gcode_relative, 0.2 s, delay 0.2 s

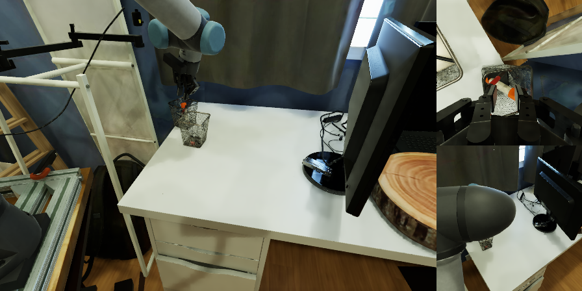R 421 533 159, -19 29 -94, -51 79 34, 26. Camera 320 -319 480, 23 80 -56, 96 -28 1

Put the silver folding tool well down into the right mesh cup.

G91 G1 X22.3 Y-21.7 Z2.2 A-3.9 B-2.6 C5.2 S39.6
